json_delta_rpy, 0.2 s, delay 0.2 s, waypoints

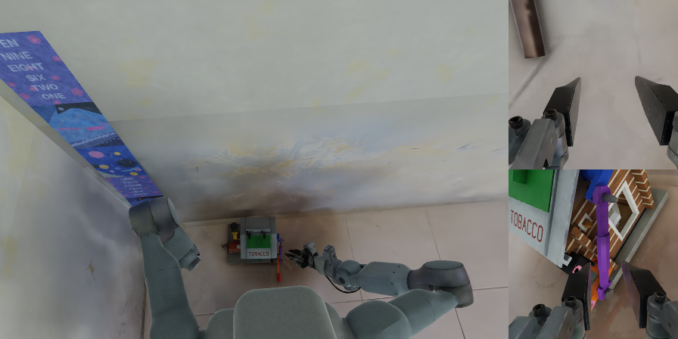R 311 -124 129, 42 66 -62, 53 -74 -42, 27. L 330 312 64, 10 10 -99, 68 -74 0, 43. Camera 64 36 1572, 41 -3 -91, -8 -100 -1

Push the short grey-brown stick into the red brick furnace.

{"right": {"position": {"x": 0.2, "y": 0.0, "z": -0.1}, "rotation": {"roll": 0.0, "pitch": 0.0, "yaw": 0.1}}, "left": {"position": {"x": -19.0, "y": 21.2, "z": -3.3}, "rotation": {"roll": 1.0, "pitch": -1.1, "yaw": 2.3}}}
